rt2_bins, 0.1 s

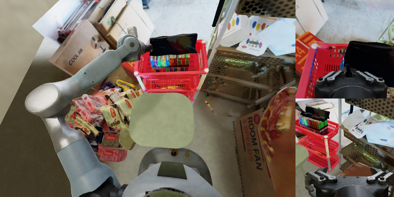R 297 -574 864, 71 38 -59, 49 -87 3, 104. L 732 137 733, 64 -15 -76, -1 -98 18, 9. Camera 163 -2 1330, 36 20 -91, 7 -98 -19

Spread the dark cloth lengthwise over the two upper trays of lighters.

0 128 128 128 128 128 128 0 129 128 128 128 128 128 255
